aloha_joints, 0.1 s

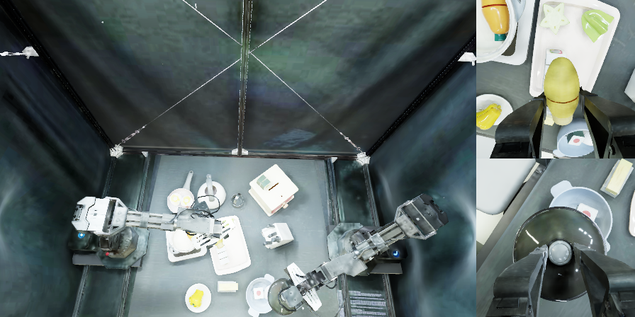R joints 30 -19 47 3 24 -4, -185 -168 146, -33 51 -80, 84 54 0, 26. L joints -1 6 10 3 71 -124, 0 78 155, 4 -5 -100, 52 -85 7, 30. Camera -196 14 1241, 44 0 -90, 2 -100 2
[-0.009, 0.106, 0.168, 0.048, 1.238, -2.156, 0.49, 0.530, -0.330, 0.819, 0.050, 0.412, -0.073, 0.43]

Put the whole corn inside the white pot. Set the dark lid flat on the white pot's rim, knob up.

[0.007, 0.011, 0.282, 0.038, 1.229, -2.164, 0.40, 0.446, -0.277, 0.751, 0.054, 0.427, -0.079, 0.34]
